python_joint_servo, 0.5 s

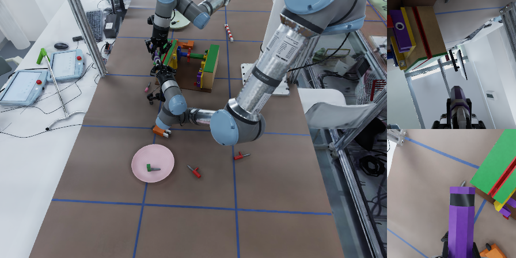R joints 38 -20 68 -85 106 133, 611 115 242, 26 16 -95, -89 -36 -30, 31. L joints -44 -124 -55 -221 -100 168, 587 170 249, 38 -93 -3, 89 35 29, 11. Camera 377 1112 1026, 3 -58 -82, -100 -4 0
right.servo_j([0.668, -0.342, 1.183, -1.476, 1.843, 2.321])
right.gripper.move(0.031)
left.servo_j([-0.771, -2.171, -0.967, -3.855, -1.744, 2.939])
left.gripper.move(0.011)

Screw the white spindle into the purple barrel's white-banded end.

right.servo_j([0.668, -0.342, 1.183, -1.472, 1.845, 2.320])
right.gripper.move(0.000)
left.servo_j([-0.771, -2.167, -0.971, -3.856, -1.744, 2.931])
left.gripper.move(0.003)
